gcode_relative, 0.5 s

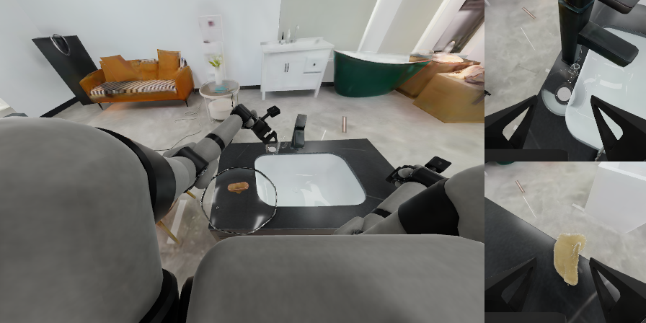R 417 -563 30, 40 -62 -68, -84 -55 0, 89. L 664 -47 106, 27 -63 -73, -92 -39 -1, 89. Base. Camera 63 62 554, 70 4 -72, 1 -100 -5

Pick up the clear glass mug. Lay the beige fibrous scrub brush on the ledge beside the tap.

T1 G91 G1 X7.4 Y-18.1 Z-7.4 A-0.7 B-0.2 C-0.1 S88.9
T2 G91 G1 X6.6 Y-16.9 Z-25.5 A-0.2 B0.4 C0.2 S89.3
M100 (base) 0.2 0.3 0.0
